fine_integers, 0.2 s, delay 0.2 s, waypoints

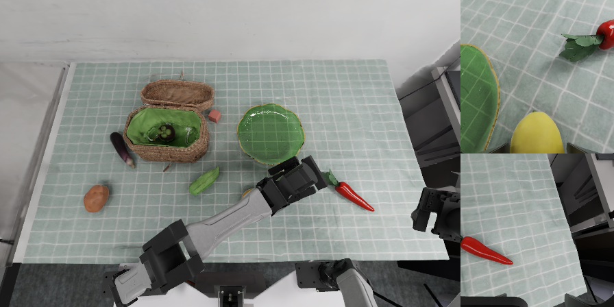R 145 -495 208, 45 -35 -82, -27 -93 25, 74. L 292 -191 35, 40 -52 -76, -88 -44 -17, 72. Camera 149 0 755, 33 -1 -94, -4 -100 0
14528,-49493,20815,27201,-2816,7192,7364,29189,-19098,3548,22916,-15270,9710,7224

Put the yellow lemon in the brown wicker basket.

14583,-49454,20868,27147,-2809,7248,7366,29270,-19162,3653,22815,-15358,9696,1438
